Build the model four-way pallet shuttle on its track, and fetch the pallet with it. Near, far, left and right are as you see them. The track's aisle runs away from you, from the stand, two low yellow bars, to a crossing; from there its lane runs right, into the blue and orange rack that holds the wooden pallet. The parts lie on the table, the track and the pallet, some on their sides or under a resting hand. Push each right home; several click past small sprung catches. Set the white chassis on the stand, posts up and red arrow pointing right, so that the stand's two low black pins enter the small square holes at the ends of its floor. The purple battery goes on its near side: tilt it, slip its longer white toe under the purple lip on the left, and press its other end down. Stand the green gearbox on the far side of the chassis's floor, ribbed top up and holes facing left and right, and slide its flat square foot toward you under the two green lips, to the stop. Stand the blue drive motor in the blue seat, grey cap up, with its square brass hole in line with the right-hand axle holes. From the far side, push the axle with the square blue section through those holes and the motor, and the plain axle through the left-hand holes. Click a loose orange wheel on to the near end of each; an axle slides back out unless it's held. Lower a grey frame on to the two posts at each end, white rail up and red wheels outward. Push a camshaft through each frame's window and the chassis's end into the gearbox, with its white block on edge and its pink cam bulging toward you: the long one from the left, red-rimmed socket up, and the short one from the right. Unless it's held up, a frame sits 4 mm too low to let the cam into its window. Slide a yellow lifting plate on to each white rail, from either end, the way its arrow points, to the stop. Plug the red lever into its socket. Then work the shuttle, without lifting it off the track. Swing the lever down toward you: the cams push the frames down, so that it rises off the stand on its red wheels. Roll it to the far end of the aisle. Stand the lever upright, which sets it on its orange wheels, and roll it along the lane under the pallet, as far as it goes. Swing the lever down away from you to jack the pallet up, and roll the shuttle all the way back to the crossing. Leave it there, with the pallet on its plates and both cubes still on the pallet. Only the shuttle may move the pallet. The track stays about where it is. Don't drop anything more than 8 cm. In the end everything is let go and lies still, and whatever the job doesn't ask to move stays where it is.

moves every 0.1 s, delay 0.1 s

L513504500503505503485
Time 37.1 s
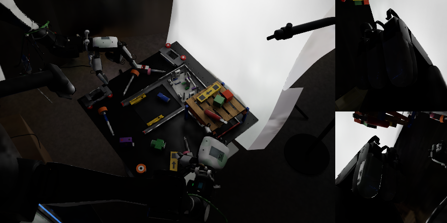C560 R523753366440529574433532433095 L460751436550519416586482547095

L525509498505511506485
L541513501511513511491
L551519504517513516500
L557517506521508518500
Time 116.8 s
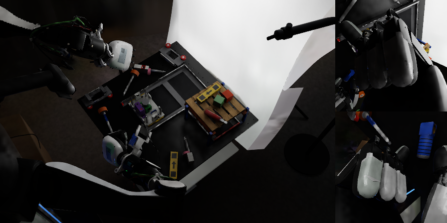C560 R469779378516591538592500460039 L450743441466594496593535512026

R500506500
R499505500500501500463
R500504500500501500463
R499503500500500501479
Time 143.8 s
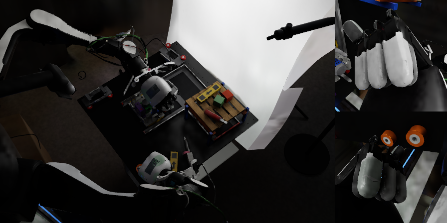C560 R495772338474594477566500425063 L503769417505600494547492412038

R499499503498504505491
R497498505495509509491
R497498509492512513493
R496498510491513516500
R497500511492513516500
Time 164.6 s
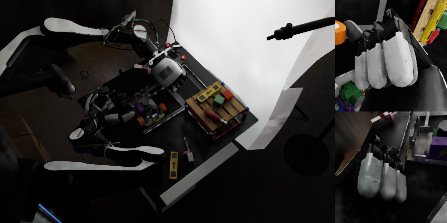C560 R465767413587543524537474411087 L508775443493600501559505419032

L497501498
hold
hold
hold
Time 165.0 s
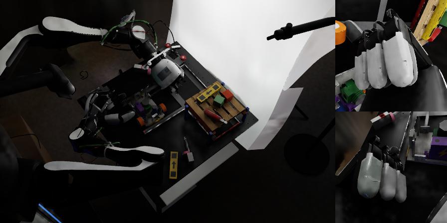C560 R465767413587543524537474411087 L507775443492600500559505419032

L489502493499500501490
L481504487499500503490
L480504487498500503490
L483502489499500502490
L485502492499500502490
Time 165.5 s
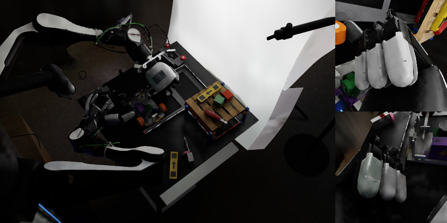C560 R465767413587543524537474411087 L501777439490599499559505420032

L486502491
L492501495
L493500495499500501490
L493500496
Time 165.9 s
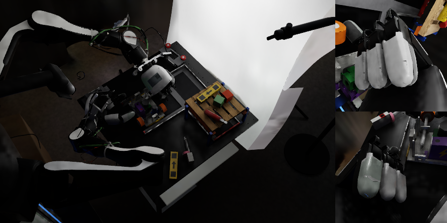C560 R465767413587543524537474411087 L497777436488599498559505419032

L493501495
L493501495499500501490
L493501495
L493500495
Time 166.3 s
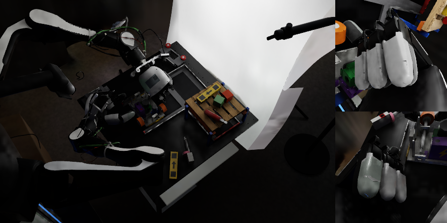C560 R465767413587543524537474411087 L495777434487599496559505419032

L496500497
L498501498
hold
hold
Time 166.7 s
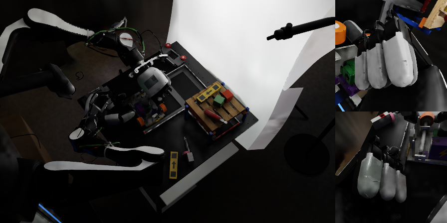C560 R465767413587543524537474411087 L494777434487599496559505419032

hold
L497500498500500501490
L495500497
L494499496
L494499496
L495500497
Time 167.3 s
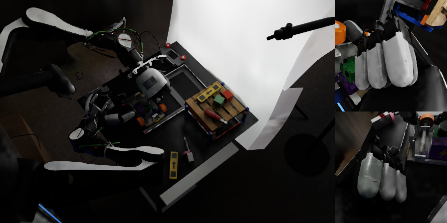C560 R465767413587543524537474411087 L492777432486599496559505419032

L495500497
L494500496
L495500497
L497500498
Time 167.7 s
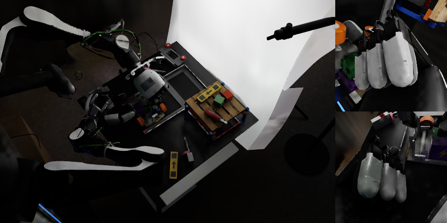C560 R465767413587543524537474411087 L490777431486599496559505419032

hold
hold
hold
hold
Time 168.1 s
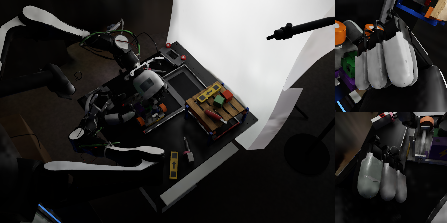C560 R465767413587543524537474411087 L490777431486599496559505419032

L500500501500499500516
L500500500500499500516
L500500500500500500511
L500500500500500500506
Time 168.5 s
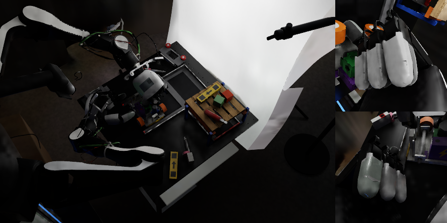C560 R465767413587543524537474411087 L489777431486599496559505419035

L500500501500500500505
L500500501500500500505
R502499494495497504471 L504491504500500500505
R505498488489494508471 L508482507500500499505
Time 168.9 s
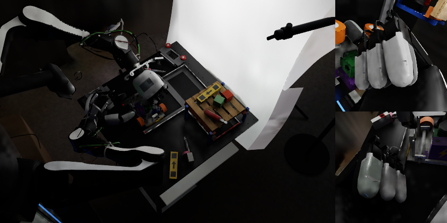C560 R464768412586546524539473412083 L489777430485599495559505419036

R511498475483492514479 L511478509
R518498466479492517492 L510478509
R522500457479496521500 L505488507
R524500453481501524500 L502495503
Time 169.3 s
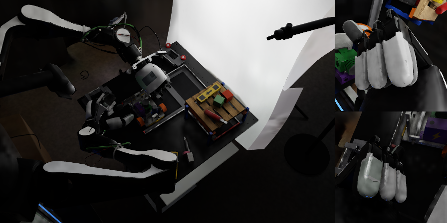C560 R465769401568570519558463427063 L493769433487599495559504419037

R523499455486506526500
R521499456489510529500
R520499458493514529500
R519500459494519529500
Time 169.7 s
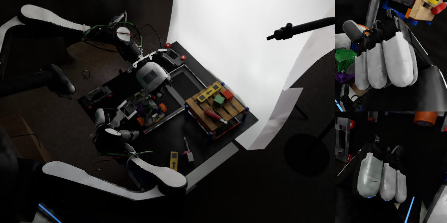C560 R468770386536593502565476428063 L493769433487599495559504419037

R520500463497520525500
R519501463497523525500
R518499465499524522500
R516499465500526521500
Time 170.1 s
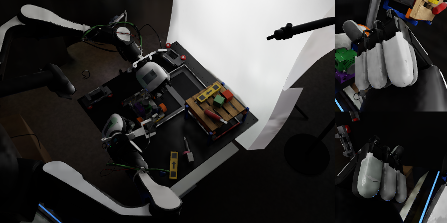C560 R472770373503600495552494415063 L493769433487599495559504419037

R514501464499531522500
R515501464499531519500
R514500466499531515500
R512500467498530512500
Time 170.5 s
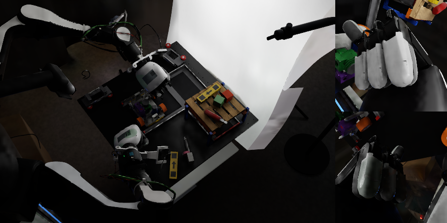C560 R476771360474597499515503401063 L493769433487599496559504419037

R510500472498526508500
R510500476498522505500
R505500487499513503500
R502500495499505501500
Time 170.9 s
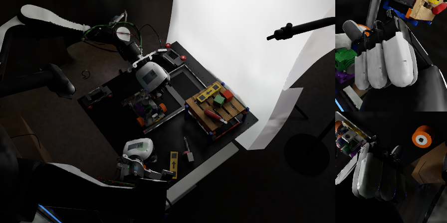C560 R480772351466594505485500401063 L493769433487599496559504419037

hold
hold
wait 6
R501499503502500506491
R503498506503500513491
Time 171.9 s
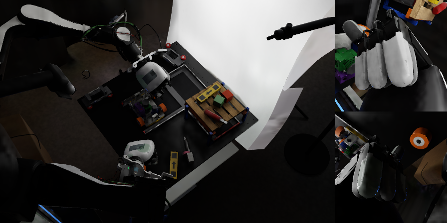C560 R478772352460591507483500401061 L493769433487599496559504419037

R507498508504498517493
R510498509505498519500
R509505507504497517500
R506512504502497515500
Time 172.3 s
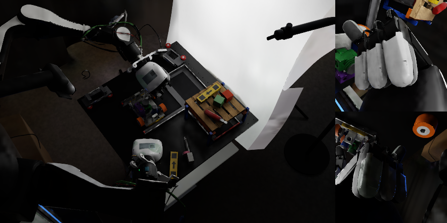C560 R479771354436576512483501402056 L493769433487599496559504419037

R502521502501498509500
R501527500
R497525500
R495520500
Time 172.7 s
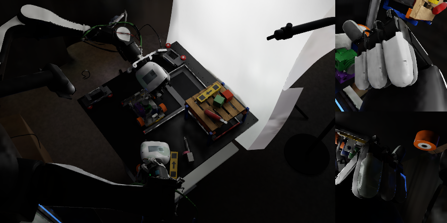C560 R481778355431571511484501401056 L493769433487599496559504419037

R496512500500500501460
R497506500500500501460
R499503500500500501470
R499503501500500500482
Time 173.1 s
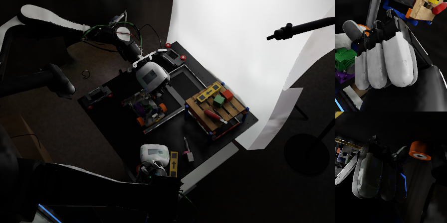C560 R480781355430571511484500401033 L493769433487599496559504419037

R499503501500500500482
R498502501500500500482
R498502501
R498502501
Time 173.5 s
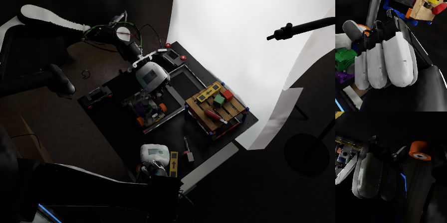C560 R480781355430571512484500401033 L493769433487599496559504419037

R499502501
R499502501
R498502501
R498502501
R497491502 L505502502498506501461
R496480502500498500490 L510505503496513502461
R494474507501493497490 L511508506495517503477
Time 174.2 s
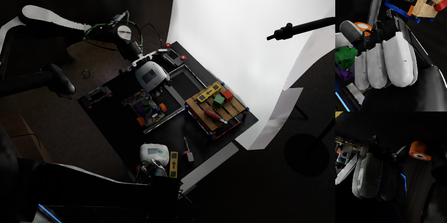C560 R478778355429570511485499401033 L493770435485599495552504415007

R496474511502488493490 L511510503494519503500
R494483519503481486490 L506513497495514503500
R492493525503476480490 L503515494496507502500
R489498529503475477490 L500515492498503501500
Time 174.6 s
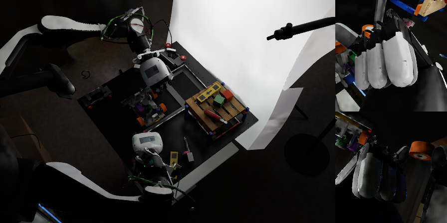C560 R477772362441581498508503400033 L495774437481598493536500407000

R486500532504475475490 L500513493
R485501532505476474490 L501507496
R485501533506477473490 L501502497
R484501533507480472490
